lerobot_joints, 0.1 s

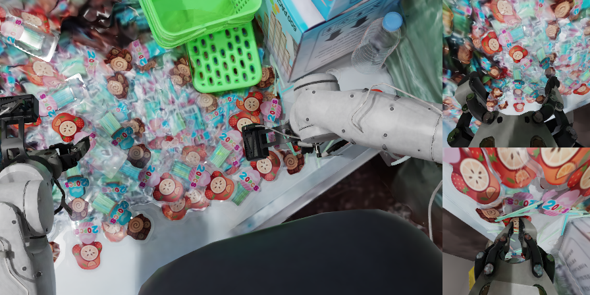R joints -27 -51 -7 -80 -46 -25 55, 375 -213 19, 4 0 -100, 99 -12 4, 10. L joints 82 -78 -84 -106 76 -1 -70, 454 246 166, 55 -9 -83, -15 -99 0, 120. Camera 181 8 1123, 19 -5 -98, -27 -96 0
{"right_j1.pos": -27.0, "right_j2.pos": -50.6, "right_j3.pos": -6.9, "right_j4.pos": -80.3, "right_j5.pos": -46.5, "right_j6.pos": -25.1, "right_j7.pos": 54.7, "right_grip.pos": 8, "left_j1.pos": 81.7, "left_j2.pos": -77.8, "left_j3.pos": -84.4, "left_j4.pos": -105.6, "left_j5.pos": 75.7, "left_j6.pos": -0.6, "left_j7.pos": -70.0, "left_grip.pos": 100}

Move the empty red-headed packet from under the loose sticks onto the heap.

{"right_j1.pos": -26.9, "right_j2.pos": -50.4, "right_j3.pos": -6.8, "right_j4.pos": -80.6, "right_j5.pos": -46.3, "right_j6.pos": -25.1, "right_j7.pos": 55.0, "right_grip.pos": 15, "left_j1.pos": 81.7, "left_j2.pos": -77.8, "left_j3.pos": -84.4, "left_j4.pos": -105.6, "left_j5.pos": 75.7, "left_j6.pos": -0.6, "left_j7.pos": -70.0, "left_grip.pos": 100}
